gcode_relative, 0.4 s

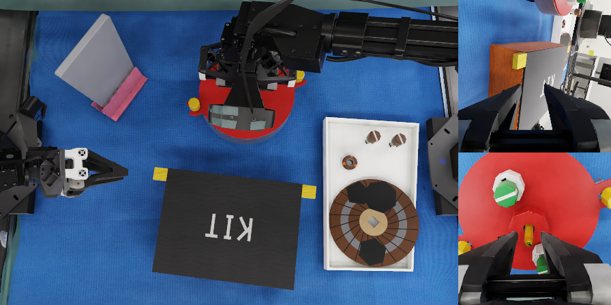R 127 -24 121, 1 0 -100, 8 100 0, 25. L -32 189 130, 11 -87 -49, 7 -48 87, 25. Camera -141 -7 792, 21 2 -98, 1 -100 -2

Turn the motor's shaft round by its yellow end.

T1 G91 G1 X0.0 Y0.0 Z0.0 A0.0 B0.0 C0.0 S24.9
T2 G91 G1 X-0.3 Y-0.4 Z0.3 A0.0 B0.0 C0.0 S25.9
